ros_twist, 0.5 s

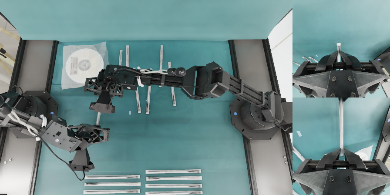R 85 180 43, -7 34 -94, 7 94 34, 8. L -62 195 41, 30 -2 -95, 7 100 0, 7. Camera -156 -16 796, 29 1 -96, 1 -100 -1

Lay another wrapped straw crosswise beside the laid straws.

right_twist: {linear: {x: -0.056, y: -0.044, z: 0.018}, angular: {x: -0.01, y: 0.01, z: -0.40}}
right_gripper: {position: 0.006}
left_twist: {linear: {x: -0.045, y: 0.012, z: 0.021}, angular: {x: -0.01, y: -0.01, z: -0.40}}
left_gripper: {position: 0.004}
